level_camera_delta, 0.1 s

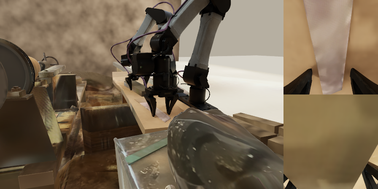R -23 242 1088, 8 98 -18, 94 -2 33, 88. L 69 230 618, 2 100 -6, 95 0 31, 55. Camera 263, 0 25 97, 100 1 0

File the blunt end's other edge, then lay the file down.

R497501497498500502502 L500500500500500500501
